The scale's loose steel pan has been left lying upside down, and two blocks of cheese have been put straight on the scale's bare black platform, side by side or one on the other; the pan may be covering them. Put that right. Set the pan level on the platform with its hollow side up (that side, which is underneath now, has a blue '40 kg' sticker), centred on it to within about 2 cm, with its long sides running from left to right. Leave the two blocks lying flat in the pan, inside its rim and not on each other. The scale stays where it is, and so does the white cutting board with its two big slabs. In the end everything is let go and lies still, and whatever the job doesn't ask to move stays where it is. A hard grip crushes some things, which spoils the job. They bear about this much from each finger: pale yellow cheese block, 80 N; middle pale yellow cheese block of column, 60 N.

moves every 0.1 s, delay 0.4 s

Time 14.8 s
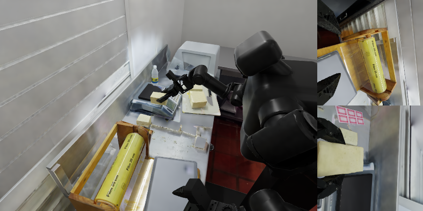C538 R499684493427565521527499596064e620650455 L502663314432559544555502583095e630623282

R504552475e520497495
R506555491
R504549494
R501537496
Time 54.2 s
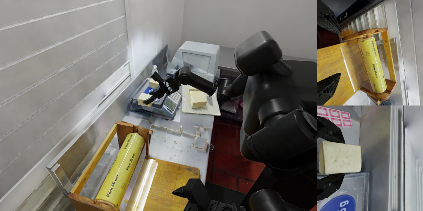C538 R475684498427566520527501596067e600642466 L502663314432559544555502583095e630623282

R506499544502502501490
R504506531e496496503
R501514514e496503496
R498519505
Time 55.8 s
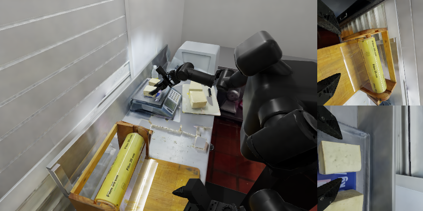C538 R481692533427565523531500595095e599634477 L502663314432559544555502583095e630623282

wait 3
R503494499
R505488498
R511472497
R518461494
R527455494
R535458492
R546470490
R552480489
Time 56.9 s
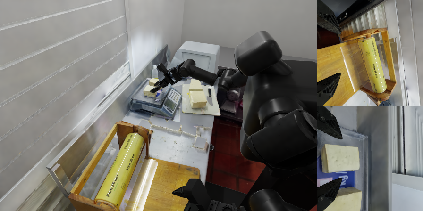C538 R485681532428565523531501595095e605634478 L502663314432559544555502583095e630623282

R548491489
R540494491
R527497494
R518499495
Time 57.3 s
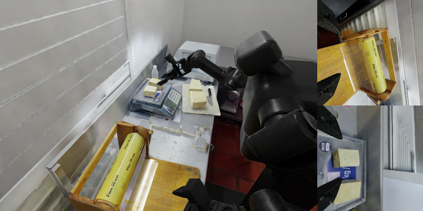C538 R499667528427564523531501595095e616634479 L502663314432559544555502583095e630623282

R508501496
R503502498
R501502498
R501502498
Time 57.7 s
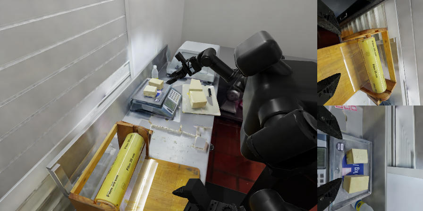C538 R513664526427564524531500595095e627635477 L502663314432559544555502583095e630623282

R500501498
R500502499
hold
hold
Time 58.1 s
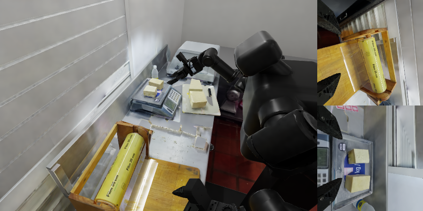C538 R514664526427564524531500595095e629635476 L502663314432559544555502583095e630623282

hold
hold
hold
hold
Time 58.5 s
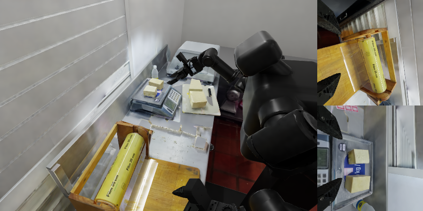C538 R514664525427564524531500595095e629635476 L502663314432559544555502583095e630623282

hold
hold
hold
hold
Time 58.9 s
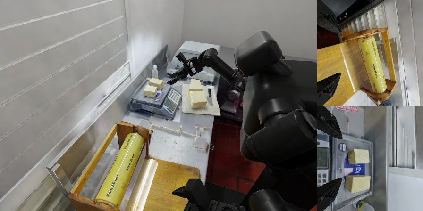C538 R514664525427564524531500595095e629635476 L502663314432559544555502583095e630623282

hold
hold
hold
hold
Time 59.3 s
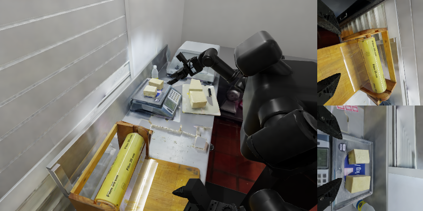C538 R514664525427564524531500595095e629635476 L502663314432559544555502583095e630623282

done
